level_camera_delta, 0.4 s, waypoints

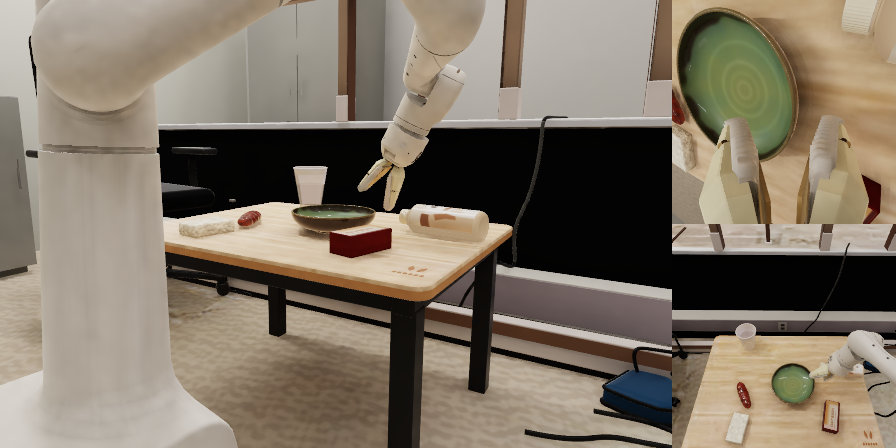R 89 133 1063, -42 87 26, 74 49 -46, 59. Camera 225, 0 18 98, 100 0 0

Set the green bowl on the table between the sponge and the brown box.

R484553512500500500499
